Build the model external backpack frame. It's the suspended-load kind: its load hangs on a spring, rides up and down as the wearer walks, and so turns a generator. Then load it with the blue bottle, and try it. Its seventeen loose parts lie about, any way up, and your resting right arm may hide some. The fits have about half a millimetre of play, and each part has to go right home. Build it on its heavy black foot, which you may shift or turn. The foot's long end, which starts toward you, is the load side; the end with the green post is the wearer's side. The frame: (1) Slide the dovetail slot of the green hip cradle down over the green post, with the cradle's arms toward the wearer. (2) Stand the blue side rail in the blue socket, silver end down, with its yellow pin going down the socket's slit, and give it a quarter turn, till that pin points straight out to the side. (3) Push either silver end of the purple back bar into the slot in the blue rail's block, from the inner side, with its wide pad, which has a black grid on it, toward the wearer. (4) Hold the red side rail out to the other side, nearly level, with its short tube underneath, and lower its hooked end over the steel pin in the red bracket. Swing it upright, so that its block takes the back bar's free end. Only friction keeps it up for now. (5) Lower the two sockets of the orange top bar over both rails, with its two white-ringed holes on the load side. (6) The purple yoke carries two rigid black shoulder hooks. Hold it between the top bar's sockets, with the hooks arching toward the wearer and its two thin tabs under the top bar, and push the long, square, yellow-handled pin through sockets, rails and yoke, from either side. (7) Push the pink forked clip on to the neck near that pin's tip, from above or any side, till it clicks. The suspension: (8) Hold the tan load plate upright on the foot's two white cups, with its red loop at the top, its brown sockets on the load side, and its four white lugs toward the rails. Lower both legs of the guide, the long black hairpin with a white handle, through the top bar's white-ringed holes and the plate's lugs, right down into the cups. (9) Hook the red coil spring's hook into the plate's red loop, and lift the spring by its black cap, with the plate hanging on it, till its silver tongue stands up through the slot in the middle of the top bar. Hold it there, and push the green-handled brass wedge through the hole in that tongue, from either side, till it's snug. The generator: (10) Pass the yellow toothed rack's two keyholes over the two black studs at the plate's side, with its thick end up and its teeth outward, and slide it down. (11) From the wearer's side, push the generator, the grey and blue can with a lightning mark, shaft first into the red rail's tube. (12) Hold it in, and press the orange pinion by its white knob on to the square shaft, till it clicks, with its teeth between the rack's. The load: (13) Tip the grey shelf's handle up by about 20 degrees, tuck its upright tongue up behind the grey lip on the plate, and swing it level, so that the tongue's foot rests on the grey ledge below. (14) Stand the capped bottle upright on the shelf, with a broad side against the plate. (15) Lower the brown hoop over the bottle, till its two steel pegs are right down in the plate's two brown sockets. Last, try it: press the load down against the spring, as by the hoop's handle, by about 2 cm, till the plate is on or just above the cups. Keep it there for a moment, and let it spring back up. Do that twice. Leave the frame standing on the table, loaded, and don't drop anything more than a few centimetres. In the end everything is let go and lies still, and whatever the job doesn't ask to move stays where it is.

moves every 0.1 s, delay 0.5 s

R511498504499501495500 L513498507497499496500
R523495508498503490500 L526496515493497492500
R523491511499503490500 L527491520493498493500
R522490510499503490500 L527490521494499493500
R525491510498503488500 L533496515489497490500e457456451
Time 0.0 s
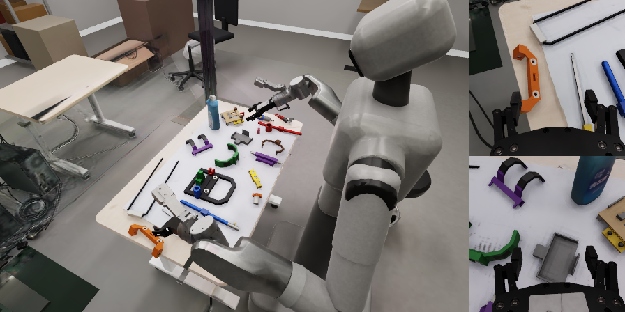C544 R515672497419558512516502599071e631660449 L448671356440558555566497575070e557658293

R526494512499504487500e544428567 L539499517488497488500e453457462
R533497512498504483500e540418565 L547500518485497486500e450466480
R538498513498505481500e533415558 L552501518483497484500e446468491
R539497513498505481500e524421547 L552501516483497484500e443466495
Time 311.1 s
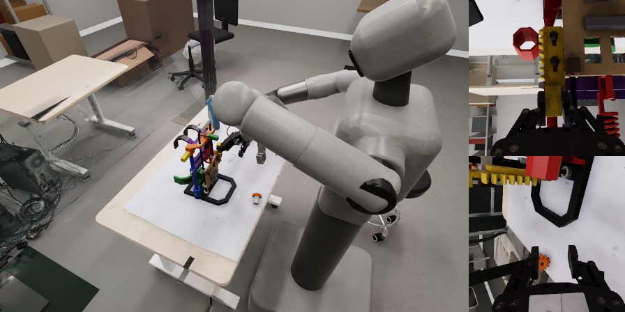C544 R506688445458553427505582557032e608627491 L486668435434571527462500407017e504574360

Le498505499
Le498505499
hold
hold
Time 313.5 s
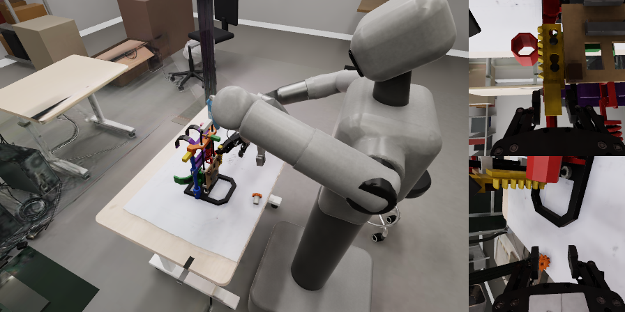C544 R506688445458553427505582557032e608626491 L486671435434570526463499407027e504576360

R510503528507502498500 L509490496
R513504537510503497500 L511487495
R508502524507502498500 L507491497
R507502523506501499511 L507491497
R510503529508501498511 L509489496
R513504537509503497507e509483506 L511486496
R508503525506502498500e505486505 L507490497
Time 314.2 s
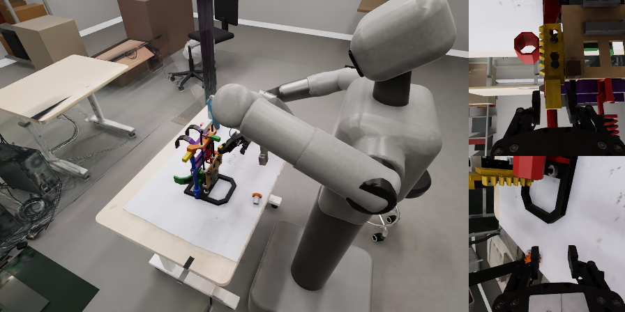C544 R508689452458559431508578562032e610624492 L488669434434570526462499407027e504575360

R508503525507502498500 L502496499
R510503530508502498500 Le504493501
R513503537510502498500 Le504492501
R508502524506502498500 L498499500
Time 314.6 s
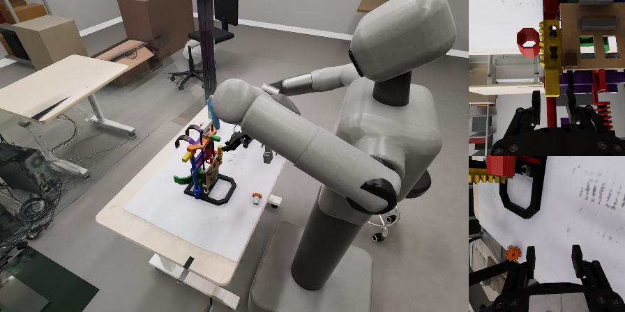C544 R512690463458566438511571569042e614621493 L492665433434570526462499407027e505572359

R508502524506502498508
R511504530508502498508
R513504538509503498505
R509502524506502498500
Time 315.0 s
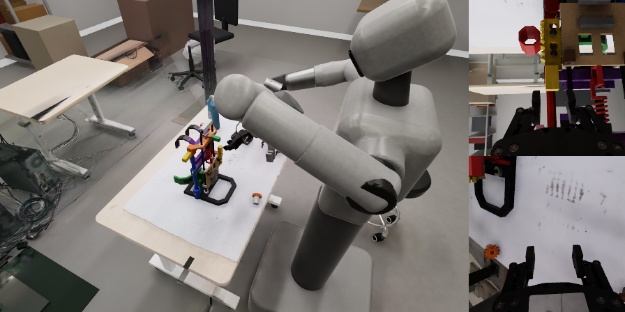C544 R516691474458574447514563576042e616616495 L494663432434571526463500407027e506569359

R508502524506502498500
R511503530508502498500
R513504537509503497500
R509502524506502498500 Le503495501
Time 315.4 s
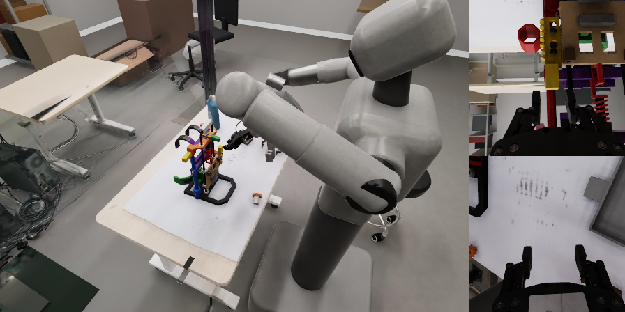C544 R520692485459580456518554582049e619613496 L493663432434570527463500407027e506569359

R508502523506502499500e501491502 Le503494501
R511504531508502498500e502491502
R514503538510502497500
R508501525506502498500
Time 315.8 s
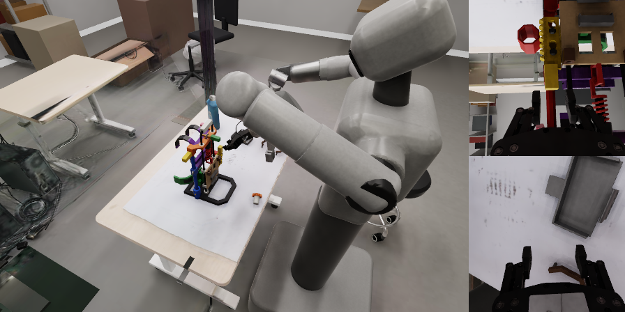C544 R524693497460585466521545587049e620611496 L493663432434570526462500407027e506568360

R508502523505502498500
R511504531508502498500
R513504536509503498500
R509502524506502498500
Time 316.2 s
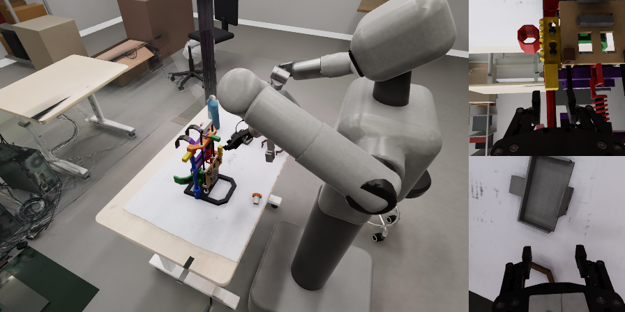C544 R527695508462589476524535590049e621609496 L493663432434570526462499407027e507567360

R509502524506502498500
R511503531508502498500
R513503534509503498500
R509502524506502498500
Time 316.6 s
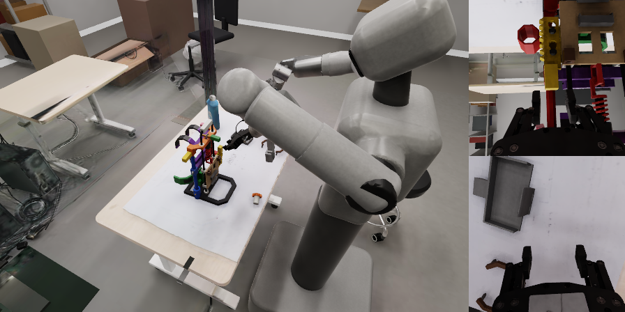C544 R531696519463592486527525593049e622608497 L493663432434570526462499407027e507567360

R508502520505502498500
R506502519505501499500
R506502517505501499500
R505502513503501499500
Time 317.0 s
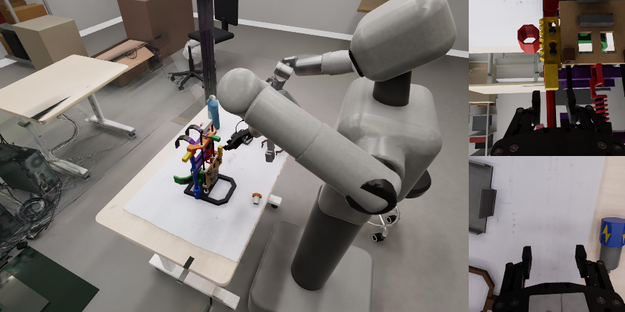C544 R535696530465594496530515594049e622607497 L493663432434570526462499407027e507567360

R504502512503501499500
R503502510
R502501507502501499500
R502501507
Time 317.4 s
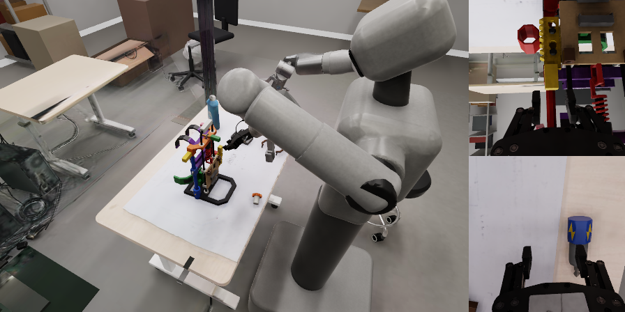C544 R538697538467594504533507594049e622607497 L493663432434570526462499407027e507567360

R502501506502500499500
R502501507
R502501505
R500501503
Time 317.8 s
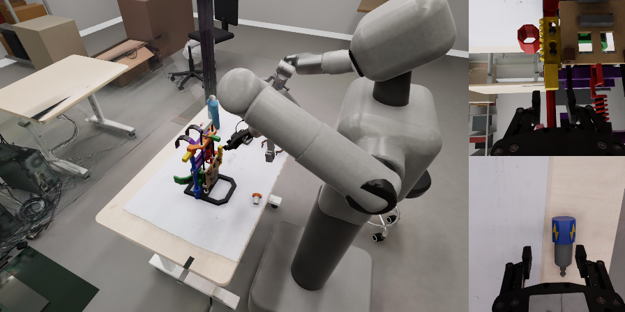C544 R540698543468594508534503594049e622607497 L493663432434570526462499407027e507567360

hold
hold
hold
hold
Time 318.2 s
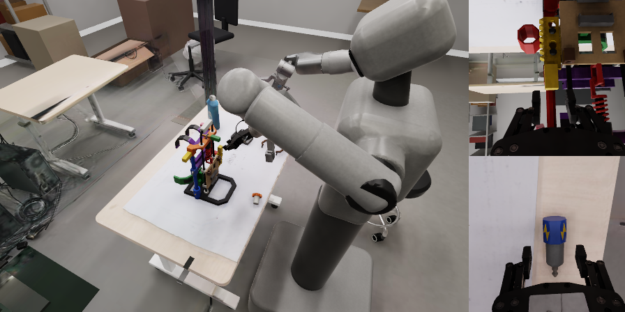C544 R540698545469595510534501594049e622607497 L493663432434570526462499407027e507567360

R497510501501500501500
R494518502502500501500
R495522501
R497515500
R498511501
R498511502501500500500
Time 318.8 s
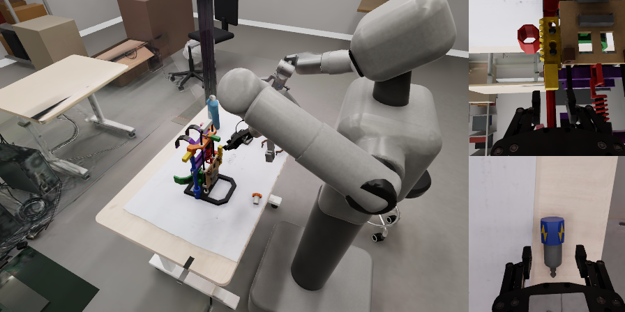C544 R540698546468594511534501594049e621608497 L493663432434570526462499407027e507567360

R498511500
R500509500
R499507501
R499507501
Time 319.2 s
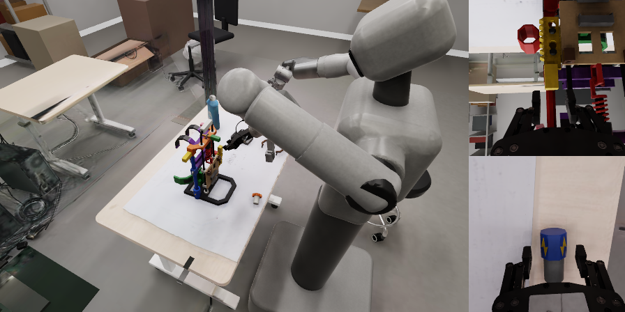C544 R538704547468594512534500594049e618610496 L493663432434570526462499407027e507567360

R499508500
R499508500
R500505500
R500503500500500500460
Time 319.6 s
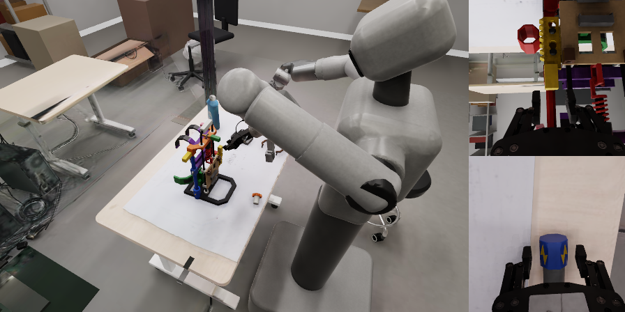C544 R537708547468594513534499594049e616612496 L493663432434570526462499407027e507567360

R501501500500500500460
R501501499499500500462
R501501499500500500469
R501501500500500500469
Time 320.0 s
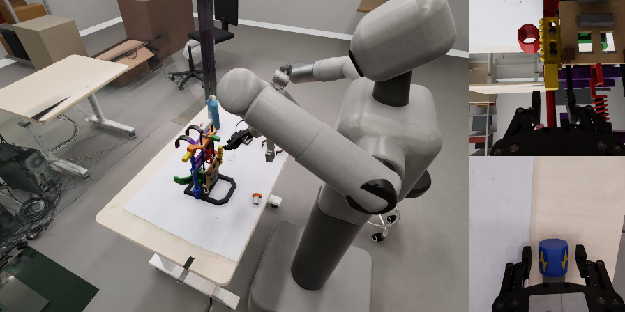C544 R536710548468594513534499594049e614613496 L493663432434570526462499407027e507567360

R501501500500500500469
R502501500
R502501500
R502501500
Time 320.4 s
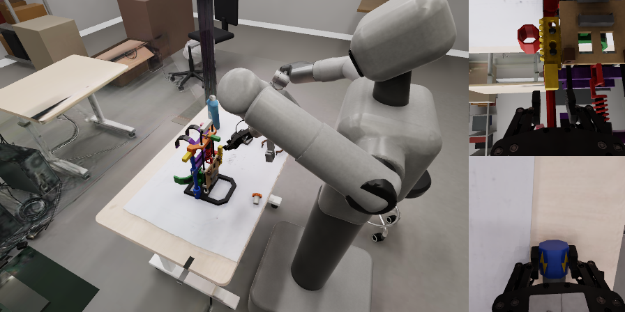C544 R536710548467594512534499594032e614614496 L493663432434570526462499407027e507567360

R502501500
R502501500
R502501500
R502501500
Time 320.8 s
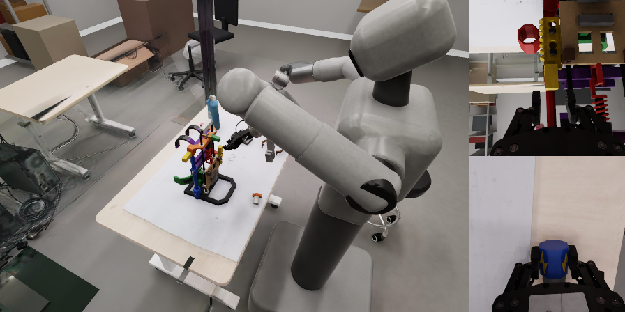C544 R535710547467594512534500594032e614613496 L493663432434570526462499407027e507568360

R502501500
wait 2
R500487500 L503505499506496496500
R500472500 L505511497511491493500
R487467492499500502490 L507514495511490492500
R478471483497500503490 L508513496509491492500
R478479481497499503490 L507510497507493494500
R477484480496500503490 L506510497507493494500
R476489475493500503490 L506510497508493494500
R471490471492499504490 L506510497508493494500
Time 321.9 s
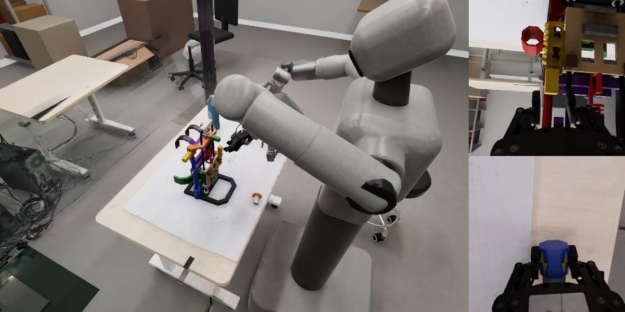C544 R537705547469594512534499594032e616611496 L494665432435571528470511405027e505571359

R471492470493499504490 L506511497508493494500
R472493471493499503490 L506511497508493494500
R472494469493499503490 L506511497508493493500
R472493471493500503490 L506510497508493493500
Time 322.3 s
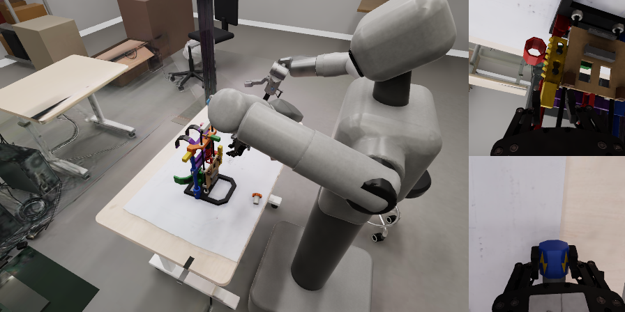C544 R530699538467594506535506593032e616610497 L496669431438572530482524405027e502576357

R472494470493499503490 L506510496508492494500
R472495470494499503490 L506510497508492494500
R473495471494500502490 L507510497509493494500e494530486
R473494471493500502490 L506510497509493494500e494535482
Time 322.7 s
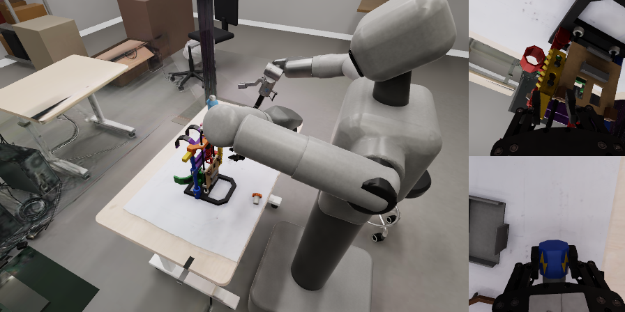C544 R520697526464593496534517592032e612612496 L498672430440573532495537407027e499583354

R472494471493499503490 L507513495507492492500
R473494472494500503490 L507512496508492493500
R472493471494500503490 L507513495508492492500
R472493471493499503490e481498497 L509516493507492491500
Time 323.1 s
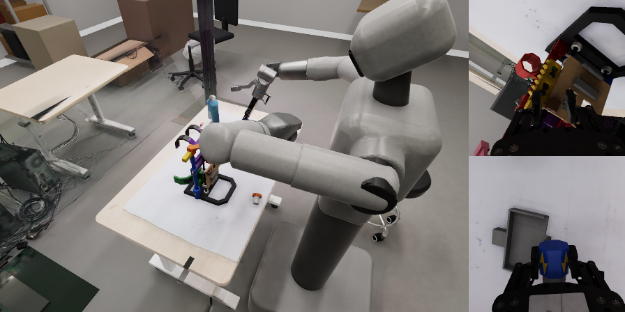C544 R511695515461591487534527590032e607614495 L499676430442573535507548413027e497592350

R472494472493500503490e480497497 L506511496508492493500
R472493474494500502490 L508513495508491492500
R472492472494500502490 L507512495508492493500
R472492471494500503490 L507513495508492493500
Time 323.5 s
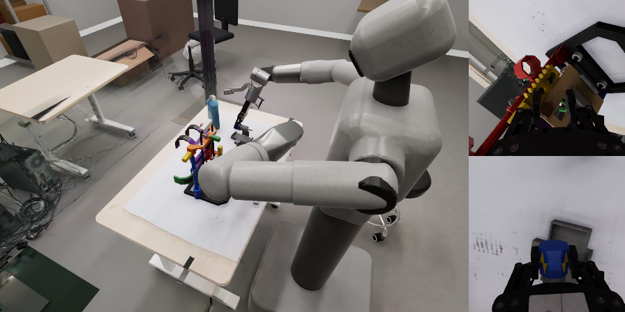C544 R501694503459589479533536587032e601617494 L501679429443573539520558421027e497610341

R472491472494500503490 L506512495508492493500
R472492472493500503490 L507512495508492493500
R472492472493499503490 L505511496508492493500
R472491471493499503490e478497492 L506512495508492493500
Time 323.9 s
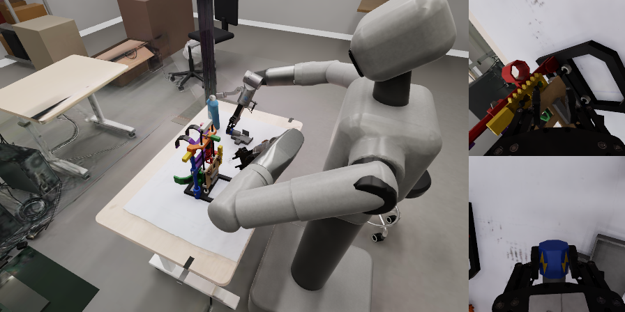C544 R492693491457585470532545583032e594618492 L503682428445573542533564431027e502627333

R472491470493500503490e479496491 L505511495508492494500
R474493472494500503490 L505508496504495495500
R475494471494500503490 L503505497501498497500e519515493
R476493472494500503490 Le517513494
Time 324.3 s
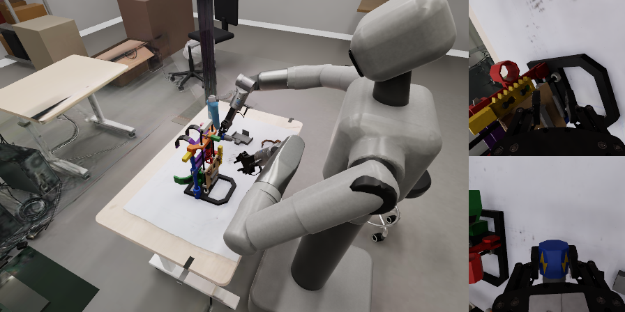C544 R482692480455581463531553579032e586620489 L504686427446572545545569443027e510641326

R483494481495500502490 L503503499
R487495484496500501490
R487496485497500501490 Le513509497
R487496483497500502490 Le517511497
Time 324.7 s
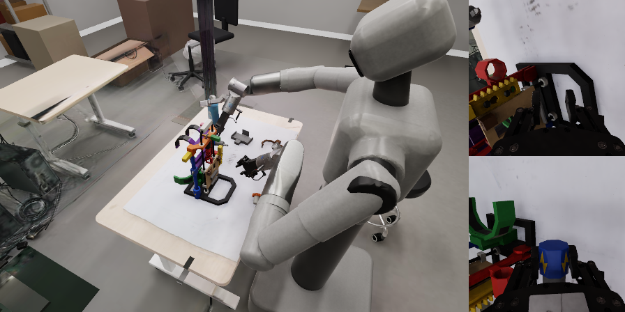C544 R472690469453576455529561573032e579620485 L506689426447571546554570453027e519649322

R489495487497500502490 L502502498
R491496490497500501490e492494497
R492496492e493493498 Le513508498
R493496493499499502490 Le517510498
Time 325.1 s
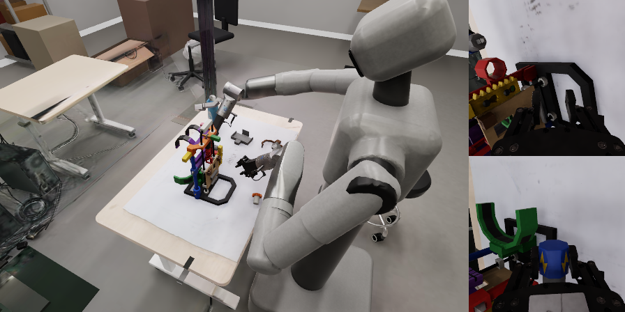C544 R467689461452573451528566570032e574621481 L506689426447571546554570454027e523652320

R492495491 L503502500
R492494489
R491493487497500502490
R492492488497500502490 Le514507499
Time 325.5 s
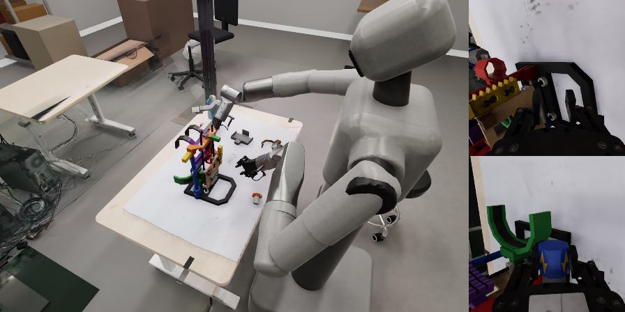C544 R464689457451570448528569567032e571621479 L506689426447571546554570454027e527655320

R493491489497499502490 Le514507499
R493489490497499502490e496494499 L502503499
R493489490498499502490e496494500
R493489491498499503490
